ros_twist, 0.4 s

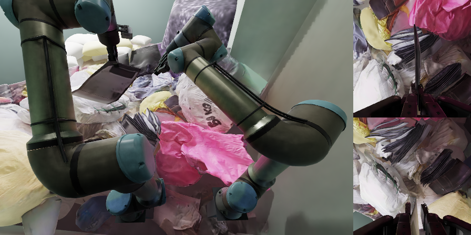R 504 97 649, 4 69 -72, -100 -1 -7, 18. L 488 278 702, 20 20 -96, -95 -19 -23, 3. Camera -98 -1 1016, 63 1 -77, -2 -100 -3

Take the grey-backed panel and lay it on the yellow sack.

right_twist: {linear: {x: 0.000, y: -0.137, z: 0.113}, angular: {x: -0.04, y: 0.10, z: -0.25}}
right_gripper: {position: 0.017}
left_twist: {linear: {x: -0.012, y: 0.152, z: 0.133}, angular: {x: 0.34, y: -0.40, z: 0.39}}
left_gripper: {position: 0.000}
